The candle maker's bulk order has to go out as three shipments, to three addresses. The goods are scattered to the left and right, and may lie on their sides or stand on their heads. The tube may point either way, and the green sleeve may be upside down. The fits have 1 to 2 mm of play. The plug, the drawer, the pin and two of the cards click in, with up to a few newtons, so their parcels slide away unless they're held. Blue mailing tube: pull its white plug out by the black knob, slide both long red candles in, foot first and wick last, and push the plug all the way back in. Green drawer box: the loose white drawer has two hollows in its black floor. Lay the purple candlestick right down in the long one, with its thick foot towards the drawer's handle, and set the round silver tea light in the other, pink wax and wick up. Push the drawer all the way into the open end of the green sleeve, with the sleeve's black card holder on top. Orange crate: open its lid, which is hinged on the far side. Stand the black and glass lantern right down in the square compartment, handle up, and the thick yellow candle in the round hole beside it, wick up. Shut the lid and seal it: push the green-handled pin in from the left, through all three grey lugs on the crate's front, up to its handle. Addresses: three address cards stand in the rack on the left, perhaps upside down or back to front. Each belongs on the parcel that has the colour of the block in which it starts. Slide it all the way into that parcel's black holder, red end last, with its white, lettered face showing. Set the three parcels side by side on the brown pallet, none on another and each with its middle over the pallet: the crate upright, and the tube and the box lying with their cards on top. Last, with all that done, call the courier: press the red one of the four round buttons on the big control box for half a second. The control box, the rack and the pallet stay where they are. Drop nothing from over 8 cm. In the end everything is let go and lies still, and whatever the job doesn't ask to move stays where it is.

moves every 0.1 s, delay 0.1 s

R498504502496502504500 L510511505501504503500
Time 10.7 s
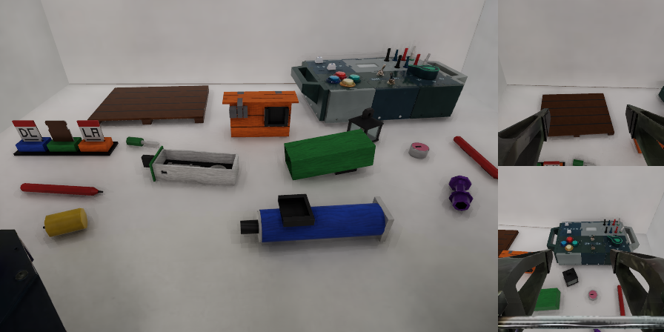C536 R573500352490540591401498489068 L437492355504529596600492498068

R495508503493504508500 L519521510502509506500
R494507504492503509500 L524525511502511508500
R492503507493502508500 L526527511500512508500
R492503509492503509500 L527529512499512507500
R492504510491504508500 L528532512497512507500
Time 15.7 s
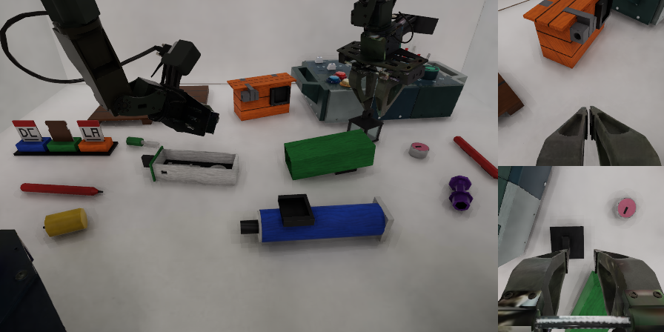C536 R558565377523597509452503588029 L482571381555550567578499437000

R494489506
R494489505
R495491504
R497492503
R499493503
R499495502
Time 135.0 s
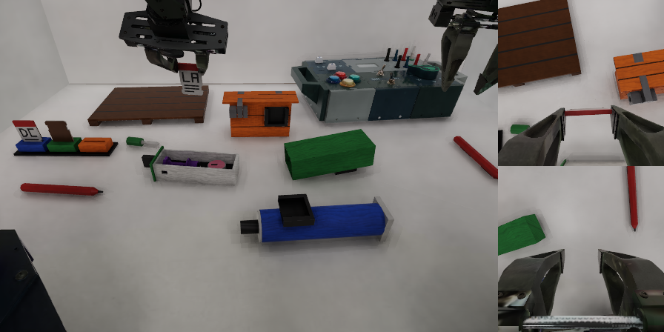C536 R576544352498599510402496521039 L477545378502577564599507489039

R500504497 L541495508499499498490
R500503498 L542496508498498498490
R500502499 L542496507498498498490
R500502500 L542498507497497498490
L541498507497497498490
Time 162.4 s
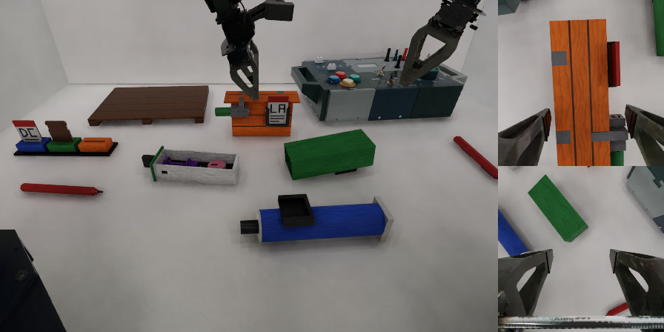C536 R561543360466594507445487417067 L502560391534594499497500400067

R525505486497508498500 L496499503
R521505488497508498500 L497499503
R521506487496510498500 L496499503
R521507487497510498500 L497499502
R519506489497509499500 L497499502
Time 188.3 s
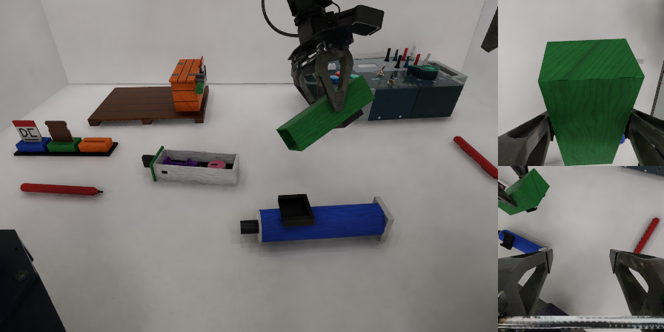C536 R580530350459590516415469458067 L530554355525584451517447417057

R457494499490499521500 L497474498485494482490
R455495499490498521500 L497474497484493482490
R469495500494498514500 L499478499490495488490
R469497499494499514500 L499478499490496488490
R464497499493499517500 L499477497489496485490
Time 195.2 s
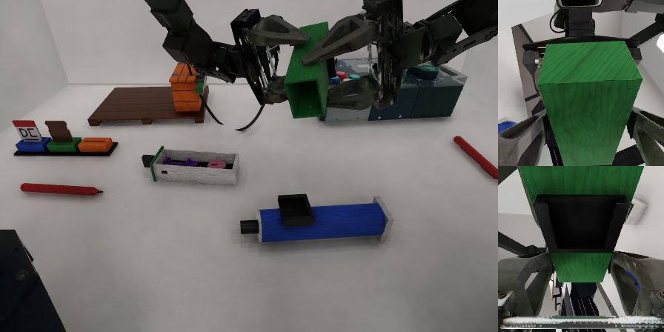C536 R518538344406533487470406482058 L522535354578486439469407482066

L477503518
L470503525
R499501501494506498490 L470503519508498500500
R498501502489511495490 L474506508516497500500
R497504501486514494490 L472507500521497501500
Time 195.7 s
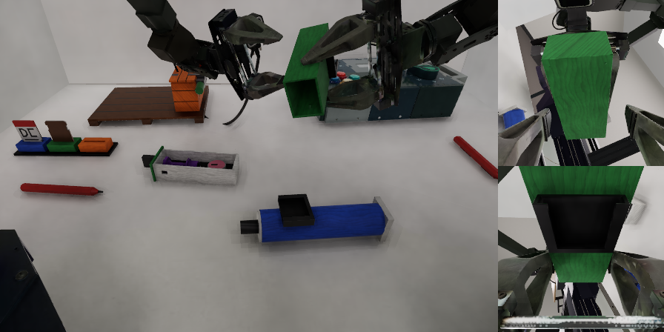C536 R518538345407535491466406491057 L511538361579490439469408475066

R497506500486515493490 L468504497522497501500
R497508501486516493490 L462505497523496501500
R497509501485516493490 L459507498522496501500
R497509501485516493490 L458508498522496501462
R496510501486515493490 L458510496521497502462
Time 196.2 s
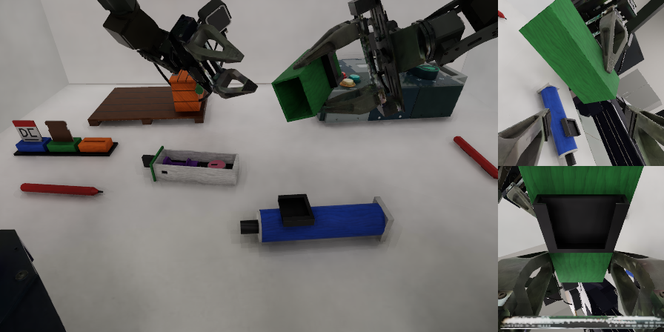C536 R517541346410543503458411519057 L498541359582508443471421447060

R498508499491510495490 L471506497514498502476
R498508499491510495490 L471507497514498502494
R498509500489512495490 L467509496517498501500
R498508500491509496490 L472507498514498501500
R498509499491510495490 L469509498513497501500
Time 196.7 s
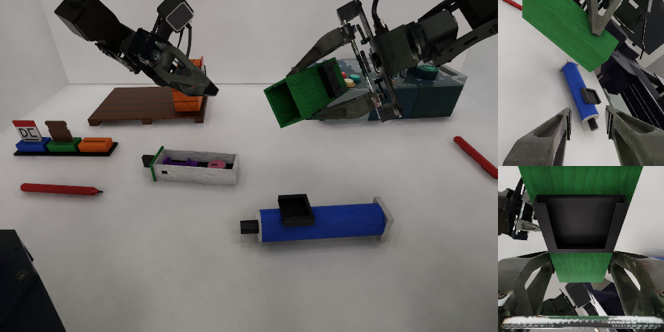C536 R515544346415551511457420541057 L484546358584523451474437427029

R498510500488512494490 L466512496516497501500
R498509499491509495490 L471510497513498501500
R499510499491509495490 L469511498514497501500
R499511500489512494490 L468514496516498501500
R499510499491510495490 L472512497513498502500
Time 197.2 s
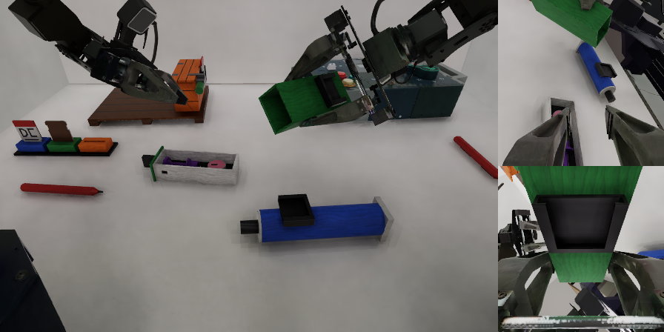C536 R514548347421559515460431560057 L471551358586533460477455414029

R498510499491510494490 L470514497513497502500
R498512500489511494490 L469518496515497501500
R499510501491509495490 L473515496512497501500
R499510502492509495490 L473519496512497501500
R498512503490511494490 L473524495515497501500
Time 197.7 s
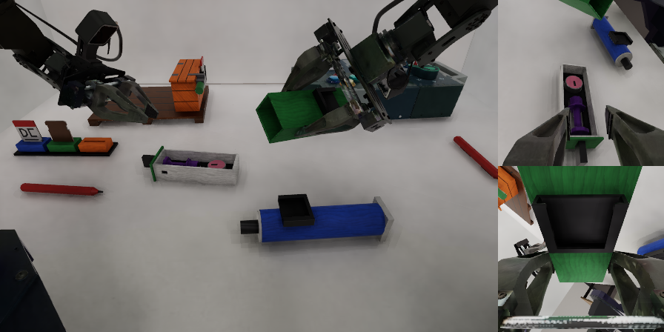C536 R513552346428567517467444576057 L458558357587541473482476405029

R497511503491509494490 L477522495512498501500
R497512503492508494490 L481529495509497501500
R498514503491509494490 L485536494510498501500
R499514503491509494490 L487538494510497500500
R497516502489510493490 L492524494505498500500
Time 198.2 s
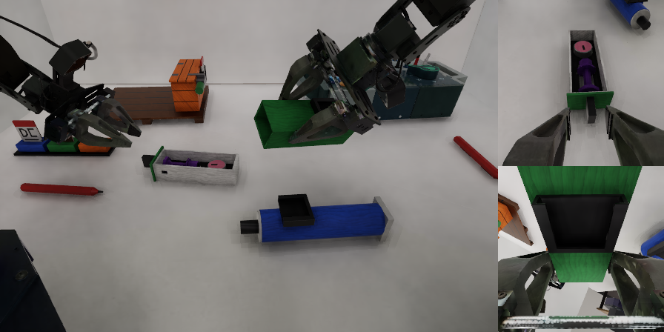C536 R512556347437575517478461589057 L449571357587548487485501401029

R498519502488512492490 L497511494
R497521503487513492490 L500505494
R497522503486514492490 L501505493
R498523504487513492490 L501504494
R498523502489511492490 L501504493
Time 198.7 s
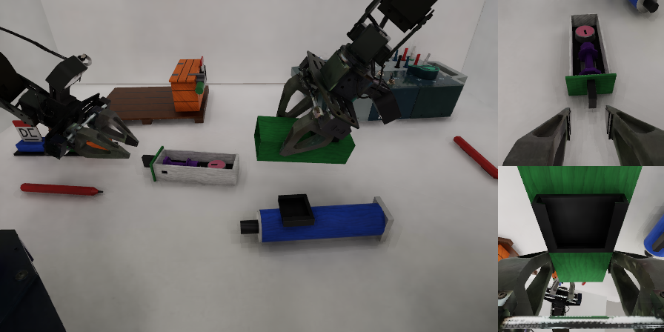C536 R511564347448585512498484599057 L448573357587548490487503401029

R499518502492507494490 L501502495
R499514503495505495490 L500501497
R501514503495505496490 L499501498
R500513502496504497490
R500512501496504497490
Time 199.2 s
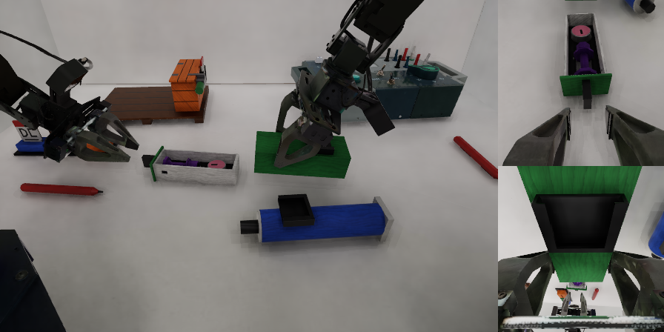C536 R510569348454589508507494600057 L448574356587548488486501401029

R500511501496504497490
R500512500496503497490
R500511501497503497490
R499507502
R499504501
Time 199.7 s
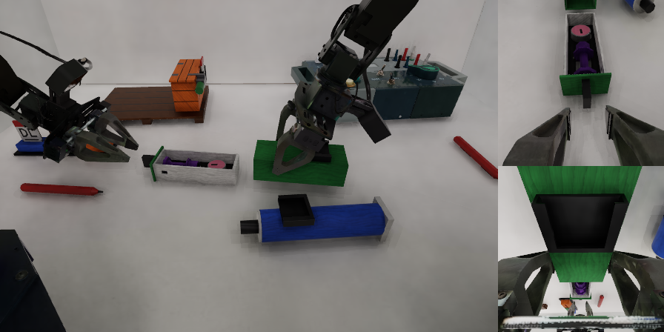C536 R510573347458590506513500599057 L448574356587548489486501401029

R500503502
R500503502
R501503502
R500503501
R500502501
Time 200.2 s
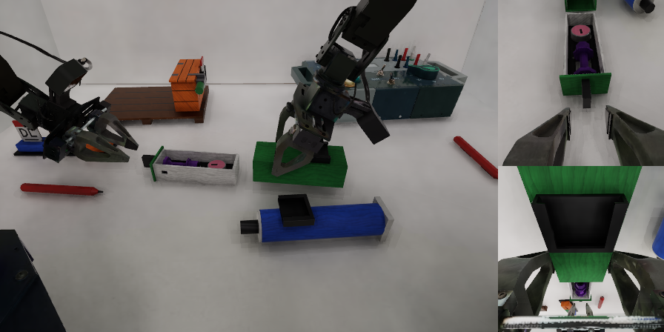C536 R510573347458591505513500599057 L448574356587548488486501401029

hold
hold
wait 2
R500503500
R500506500
R500505500
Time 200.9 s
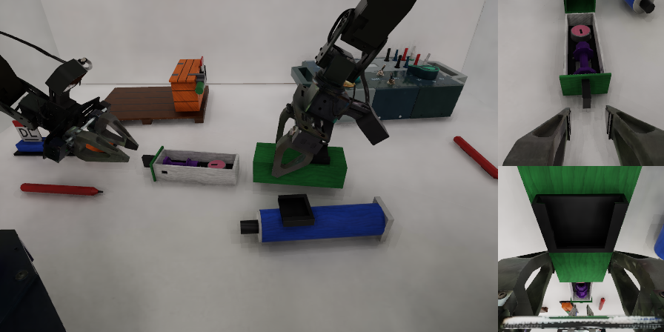C536 R510574348459591506513500599057 L448574356587548488486501401029

R500506500
R500507500
R500506500500500501490
R500505501
R500507500
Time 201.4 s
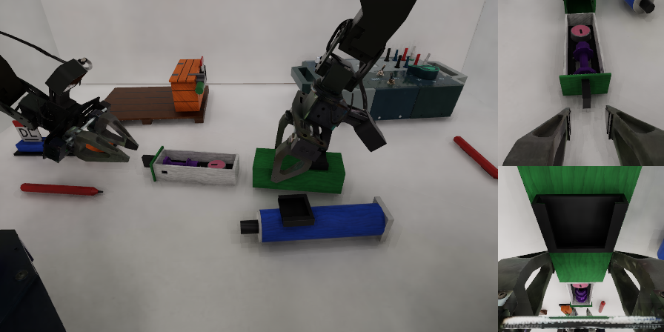C536 R510577348458591506513500599057 L448574356587548488486501401029

R501506501
R501503500
R502502500
R502502499
R502502500
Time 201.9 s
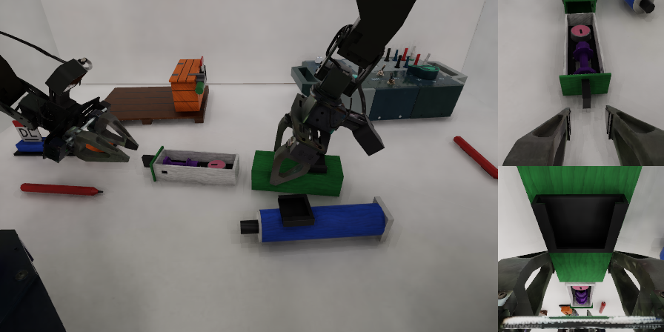C536 R510578348458590506513500599057 L448574356587548488486501401029

R502502501
R500500500
R500500500
hold
hold
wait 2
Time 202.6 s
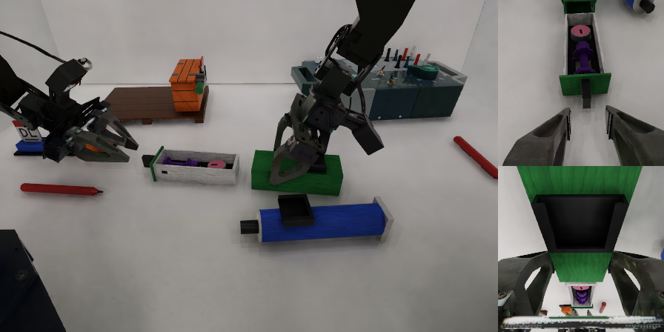C536 R509578348458590506513500599057 L448574356587548488486501401029

L506503499
L510507499500499500500
L515509498
L516508497
L515507498
L510506498
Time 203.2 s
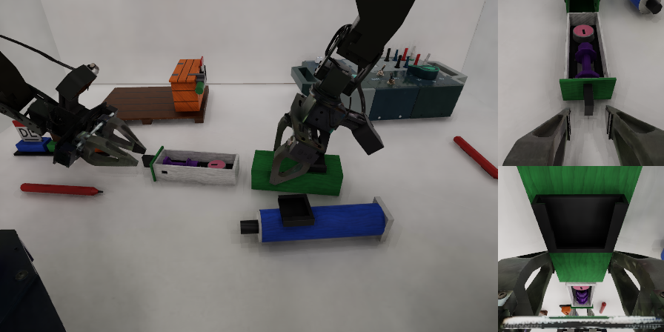C536 R509578348458591506513500599057 L452576356587548490488500401029

L508504499
L509505498
L510505498
L510506497
L510505497
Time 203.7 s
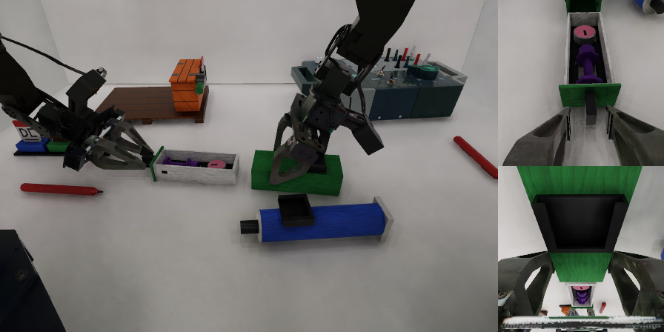C536 R509578348458591506513500599057 L455578356587548490488500401029

L507504498
L505502498
L503502498
L503501498
L503501498
L503501499
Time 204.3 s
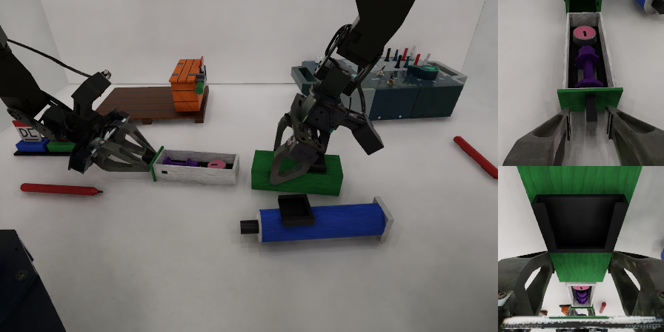C536 R509578348458591506513500599057 L456579355587548490488500401029

L502501499
hold
hold
hold
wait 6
L500500501500500500471
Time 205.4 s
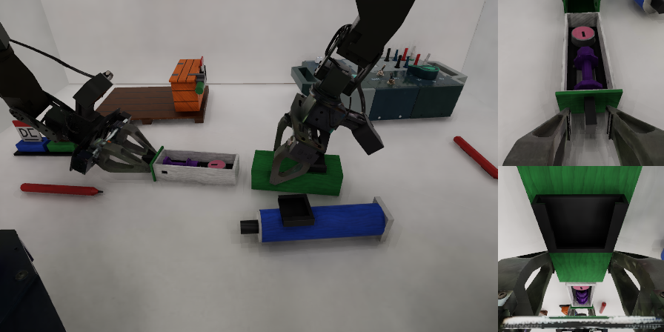C536 R509578348458591506513500599057 L457579355587548489487501401029

L499499502501500501471
L500494501501500500485
L499489502501500501492
L503491501501500501492
L507493501501500500492
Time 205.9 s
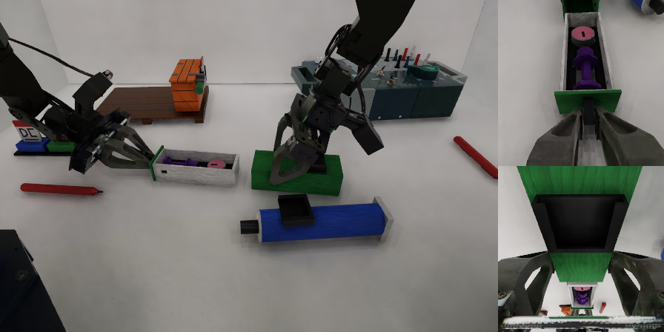C536 R509578348458591506513500599057 L457578355587548489487501401009

L509496500
L508497500
L507498501
L507498501
L507498501500499500492
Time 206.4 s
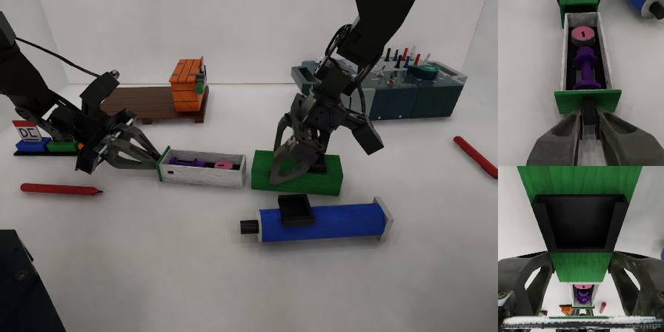C536 R509578348458591506513500599057 L460578354587548488487500401009

L504497501
L501497502
L500497502
L500497503
L499497502
L500496503
L500497502
L500497502
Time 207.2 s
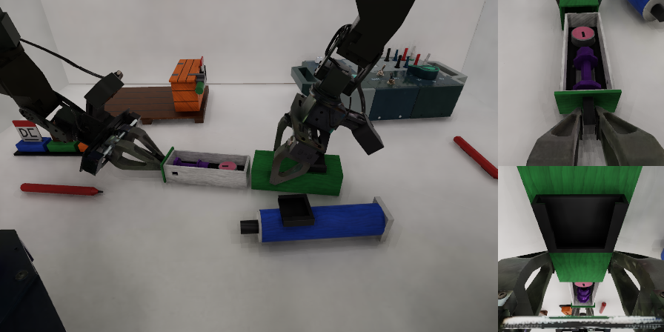C536 R509578348458591506513500599057 L462578353587548489487500401009

L499498502
L500498501
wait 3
L503500501
L505500501
L506500501
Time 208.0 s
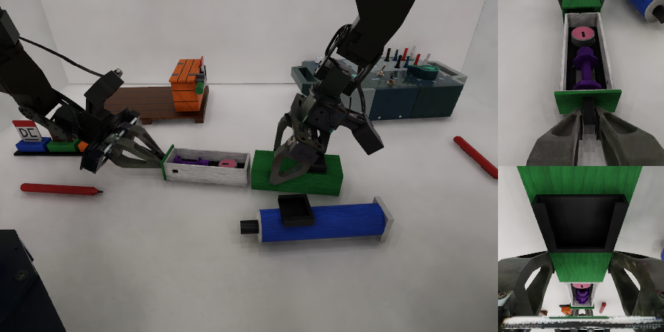C536 R509578348458591506513500599057 L462578354587548489488500401009

L504500500
hold
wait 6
L501500500
L502500499
L502500500
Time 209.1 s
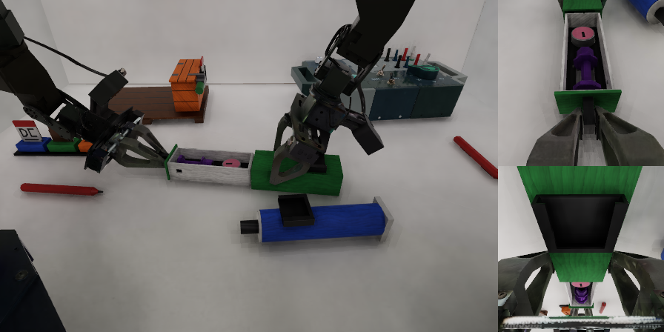C536 R509578348458591506513500599057 L463578354587548489487500401009

L503500500
L503500500
L503501499
L504500499
L507500498
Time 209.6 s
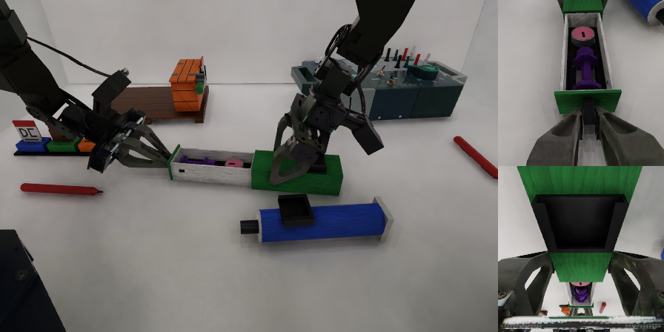C536 R509578348458591506513500599057 L465578354587548489488500401009

L507500499
L507500499
L508500499
L507500499
L507500498
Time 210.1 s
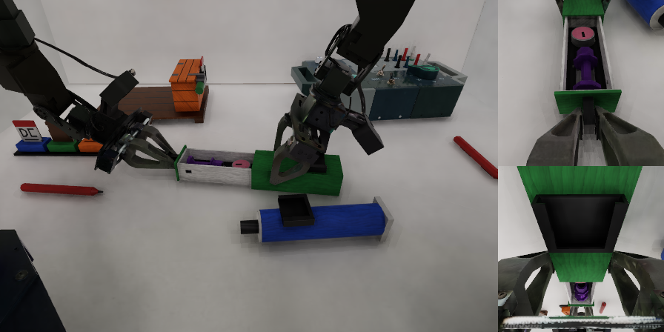C536 R509578348458591506513500599057 L468578354587548489488500401009

L507500499
L509500498
L511500498
L512500498
L511500498
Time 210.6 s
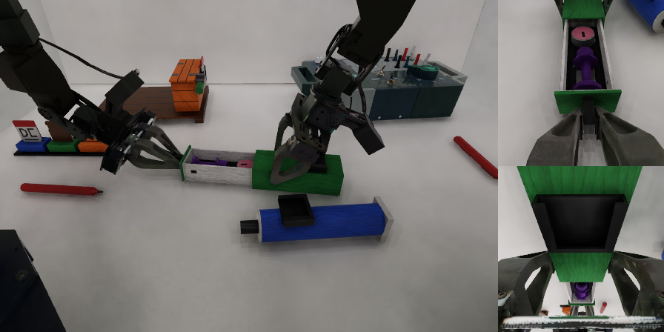C536 R510578348458591506514500599057 L471578353587548490488500401009

L509499498
L509500497
R498500498 L509500499
L510500498
L510500498
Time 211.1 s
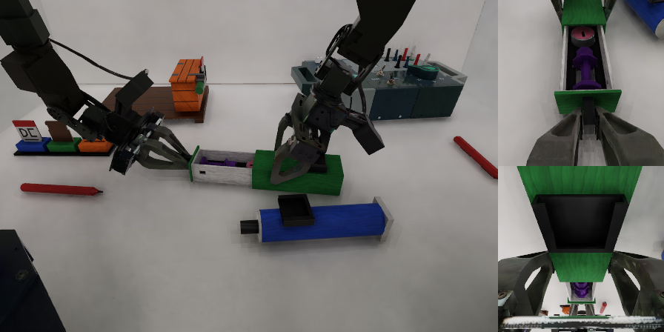C536 R510578348458591506514500599057 L474578353587548489488500401009

L509500498
L508500499
L509500498
L509500499
L509500499
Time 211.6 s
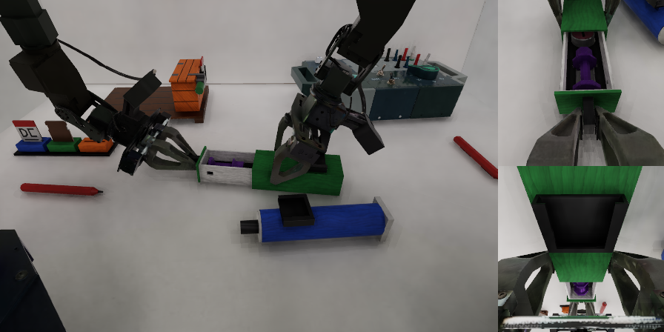C536 R510578348458591506513500599057 L477578353587548489488500401009

L510500498
L508500498
L509500499
L509500498
L509500499
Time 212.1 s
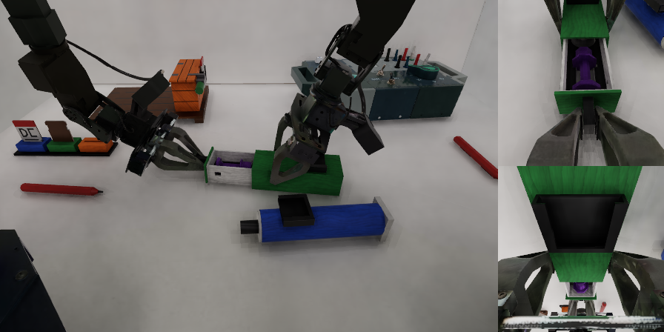C536 R510578348458591506513500599057 L480578352587548489488500401009

L509500499
L510500498
L509500498
L509500499
L509500499
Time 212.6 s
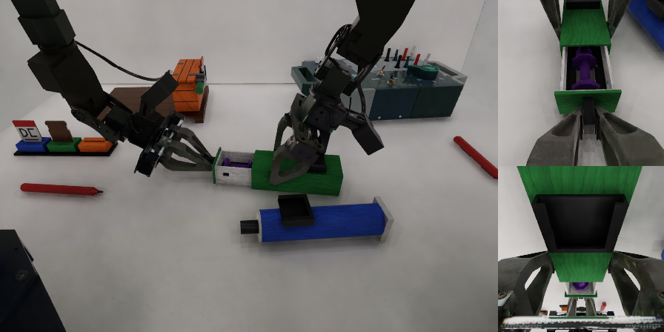C536 R509578348458591506513500599057 L484578352587548489488500401009

L509500499
L509500499
L510500498
L509500498
L508500499
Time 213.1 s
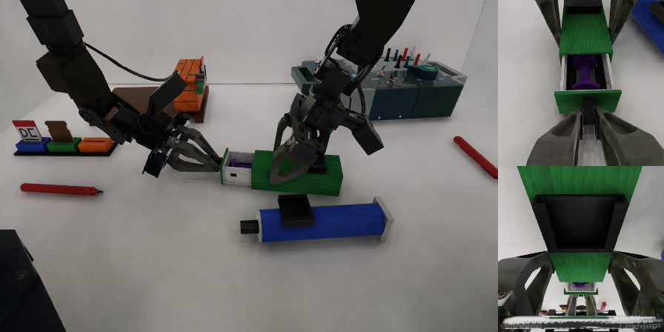C536 R509578348458591506513500599057 L487578351587548489488500401009

L509500499
L509500499
L509499499
L510499499
L509500499
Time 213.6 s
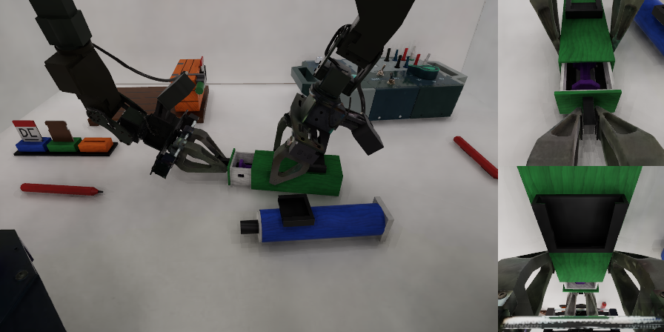C536 R509578348458591506513500599057 L490578351587548489488500401009

L510500499
L510499499
L509500499
L510499500
L510500499
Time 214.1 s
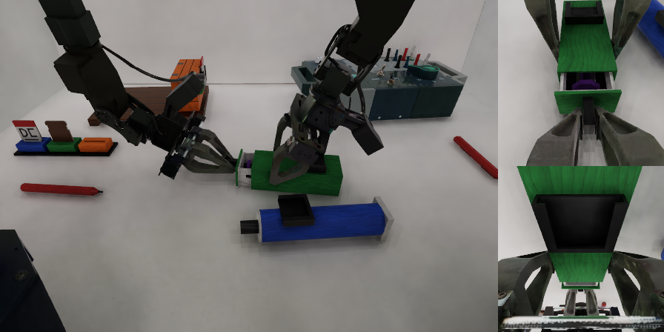C536 R509578348458591506513500599057 L493578350587548489488500401009

L509500499
R501499501 L509499500
L510499499
L509499499
L510500499
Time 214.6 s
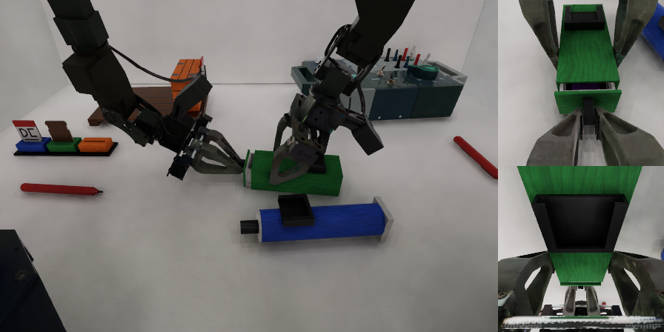C536 R509578348458591506513500599057 L496578350587548489488500401009

L510500500
L509500500
R501499502 L508500500
L511499500
L512499498
